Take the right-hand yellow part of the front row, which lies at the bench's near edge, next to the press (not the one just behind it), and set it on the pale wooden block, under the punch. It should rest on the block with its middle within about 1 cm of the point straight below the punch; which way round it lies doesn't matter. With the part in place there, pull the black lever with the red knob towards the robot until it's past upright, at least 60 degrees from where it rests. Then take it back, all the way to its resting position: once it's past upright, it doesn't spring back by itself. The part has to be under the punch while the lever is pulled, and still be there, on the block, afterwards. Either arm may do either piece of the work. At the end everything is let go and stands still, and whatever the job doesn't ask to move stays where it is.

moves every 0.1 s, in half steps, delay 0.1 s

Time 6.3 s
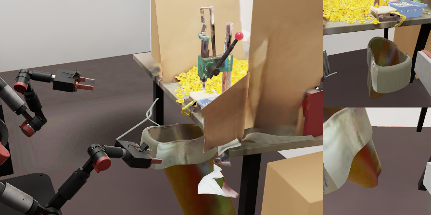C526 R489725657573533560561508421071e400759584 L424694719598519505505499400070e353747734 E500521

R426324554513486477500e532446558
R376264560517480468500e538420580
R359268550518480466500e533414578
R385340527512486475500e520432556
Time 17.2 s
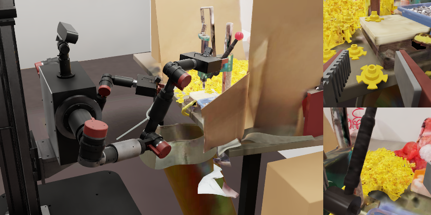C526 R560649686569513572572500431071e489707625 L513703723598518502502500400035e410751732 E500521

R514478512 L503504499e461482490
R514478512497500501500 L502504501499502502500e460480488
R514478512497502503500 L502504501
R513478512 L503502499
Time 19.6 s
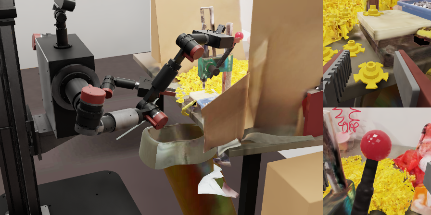C526 R572633698569519570571500430071e486678627 L516706723598519500500499400034e384730732 E500521

R503492503497500501500 L500504500
R505492504 L500504500
R505490504
R505494504 L500506500
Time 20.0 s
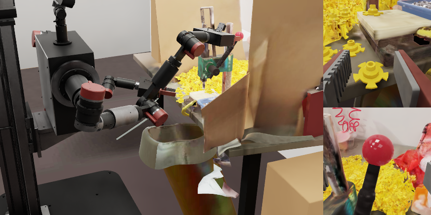C526 R573632699569520570571500430071e486675627 L516705723598519500500499400034e382728732 E500521

R505494504 L501508498
R503494503 L500506500
L500506500
L500504500
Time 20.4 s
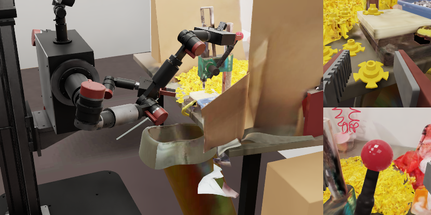C526 R573631700569520570571500430071e486674627 L516706723598519500500499400034e382727732 E500521

hold
hold
hold
hold
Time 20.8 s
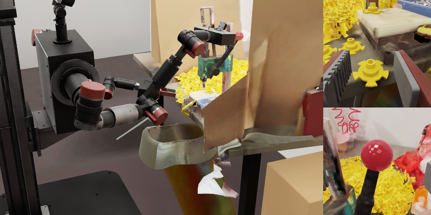C526 R573631700569520570571500430071e486674627 L516706723598519500500499400034e381727732 E500521

hold
R508502507500500500482 L508504501
R515504515500500500482 L516508502
R511502509499500502490 L510506502
R508500507 L508504501
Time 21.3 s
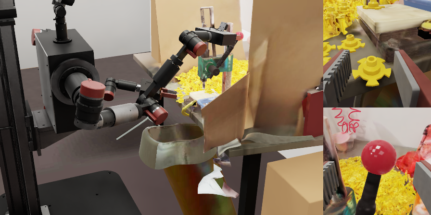C526 R575632702569520570571500430054e486673627 L517709723598520500500500400034e382726732 E500521

R513504512 L512506503499500497500
R511502509 L512504503
R510502508 L511504500
R511500509 L511502500
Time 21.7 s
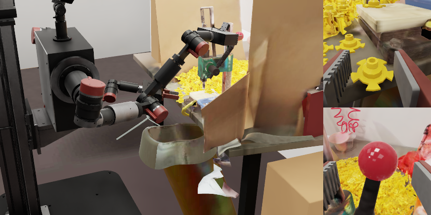C526 R577633704569520570571500430053e487672627 L520710724598519500500499400034e382724731 E500521

R511502509 L511504500
R508500507 L508500501
R506502507 L508502501
R506502507 L508504501
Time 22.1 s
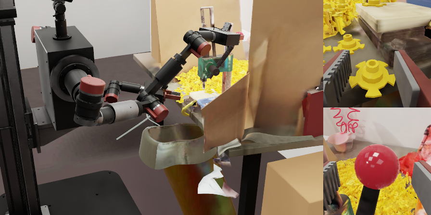C526 R579633706569520570571500430053e487670626 L522711724598519500500499400034e383723731 E500521

R507500505 L507502499
R507500505 L504502500
R506500507 L504502500e499484497
R507500505 L504502500
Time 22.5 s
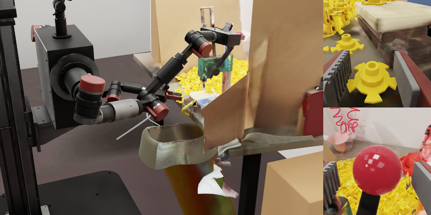C526 R580634707569520570571500430053e487669626 L523711724598518500500499400034e383722730 E500521

R507500505 L504504500
R507500505 L502506501
R507500505 L500504500
R506502507499500502500 L502506501
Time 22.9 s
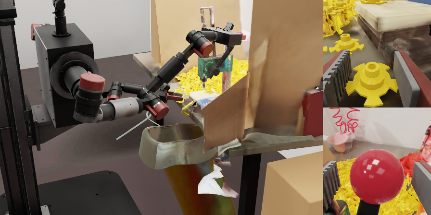C526 R582634708569520570571500430053e487668626 L524712724598518500500499400034e383720730 E500521

R506500507 L502506501
R505498504 L500504500
R504500502
R502498501497500501477 L500500500500500500475
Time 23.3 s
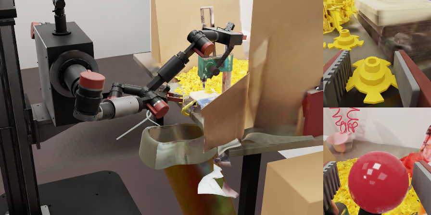C526 R583634709569520570571501430053e487666626 L524713724598518500500499400034e382718729 E500521

R502500501497500501477 L500500500500500500475
R500498500500500500487 L500498500500500500485
R500498500500500500493 L500500500500500500492
R500498500500500500493 L500500500500500500492
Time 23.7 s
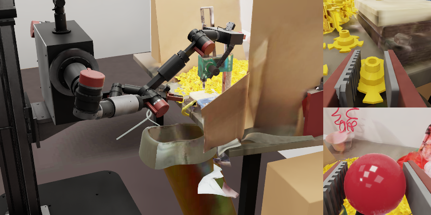C526 R583634709569521569571500430038e487665626 L524713724598518500500499400018e382717728 E500521

R500500500500500500493 L500500500500500500492
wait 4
L500490500
L500478500
L502476501
L502476501
L500476500
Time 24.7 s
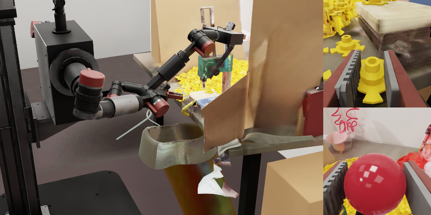C526 R583634709569521569571500430038e487665626 L524710724598519500500499400018e383717729 E500521

L500476500
L500476500
L500476500
L500476500
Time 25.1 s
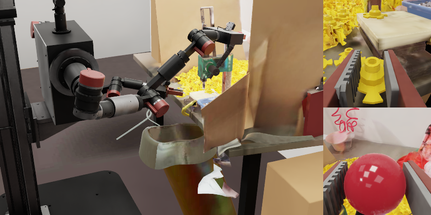C526 R583634709569521569571500430038e487665626 L524705724598519500500499400018e385717731 E500521

L500476500
L500476500
L501476498
L501486498
